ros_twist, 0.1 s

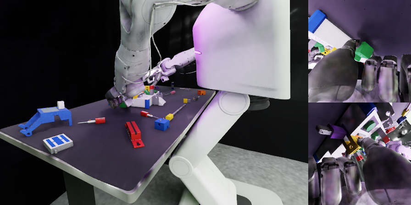R 488 -80 75, -13 63 -77, -98 -20 0, 28, tips -39 -76 199, -36 -112 198, -18 -75 99, 1 -78 90, 19 -87 80. L 476 177 21, 14 -49 -86, 97 24 2, 31, tips -44 76 197, -44 118 199, -17 75 101, 3 76 93, 21 82 84. Camera -30 775 243, 47 -85 -26, -88 -48 0

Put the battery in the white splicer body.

right_twist: {linear: {x: 0.000, y: 0.000, z: 0.000}, angular: {x: 0.00, y: 0.00, z: 0.00}}
right_gripper: {position: 0.019}
right_thumb: {thumb_x: 0.000, thumb_y: 0.000, thumb_z: 0.000}
right_index: {index_x: 0.000, index_y: 0.000, index_z: 0.000}
right_middle: {middle_x: 0.000, middle_y: 0.000, middle_z: 0.000}
right_ring: {ring_x: 0.000, ring_y: 0.000, ring_z: 0.000}
right_little: {little_x: 0.000, little_y: 0.000, little_z: 0.000}
left_twist: {linear: {x: 0.005, y: -0.018, z: 0.000}, angular: {x: 0.00, y: 0.00, z: 0.00}}
left_gripper: {position: 0.023}
left_thumb: {thumb_x: 0.000, thumb_y: 0.000, thumb_z: 0.000}
left_index: {index_x: 0.000, index_y: 0.000, index_z: 0.000}
left_middle: {middle_x: 0.000, middle_y: 0.000, middle_z: 0.000}
left_ring: {ring_x: 0.000, ring_y: 0.000, ring_z: 0.000}
left_little: {little_x: 0.000, little_y: 0.000, little_z: 0.000}
